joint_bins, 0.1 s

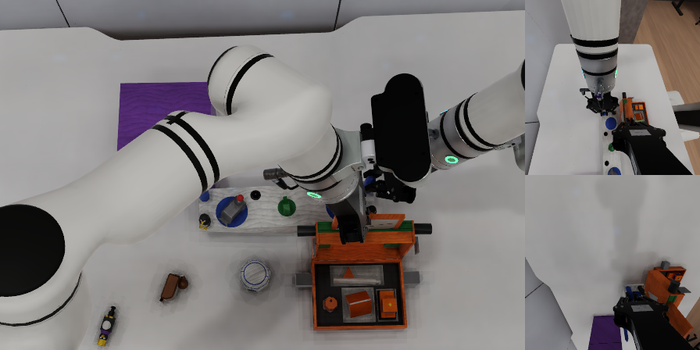R joints 67 104 -113 -21 83 67 98, 423 -84 77, 1 42 -91, -100 3 1, 13. L joints -84 -100 -39 -44 -103 64 230, 360 -52 146, -6 -33 -94, -100 8 4, 5. Camera 162 78 931, 31 -2 -95, -8 -100 0

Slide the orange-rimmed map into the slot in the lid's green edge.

128 128 128 128 128 128 128 0 129 126 128 130 128 127 129 0
